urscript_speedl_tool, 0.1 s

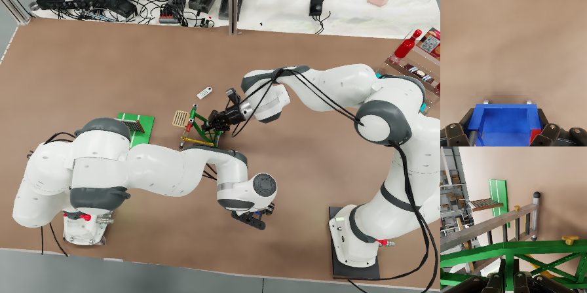R -52 1030 521, -87 46 -19, 48 87 -9, 11. L 135 1123 212, 0 100 0, -92 0 40, 77. Camera 1162, 1 92 39, 100 -1 0

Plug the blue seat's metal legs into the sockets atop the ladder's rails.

speedl(in_tool([0.000, 0.000, 0.000, 0.00, 0.00, 0.00]), a=5) # right
rq_move(254) # right
speedl(in_tool([-0.007, 0.013, -0.130, 0.00, 0.01, -0.17]), a=5) # left
rq_move(150) # left
